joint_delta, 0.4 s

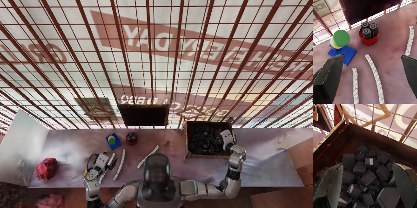R joints -7 -82 -46 3 45 56 67, 286 -315 270, 74 42 -52, 48 -88 -3, 56. L joints 53 51 98 -39 -69 50 -53, 157 282 240, 78 -31 -54, -43 -89 -12, 70. Camera -89 0 1191, 54 3 -84, 4 -100 -2

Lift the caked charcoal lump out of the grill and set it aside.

R420616563422601615182499 L396521244535812238495499
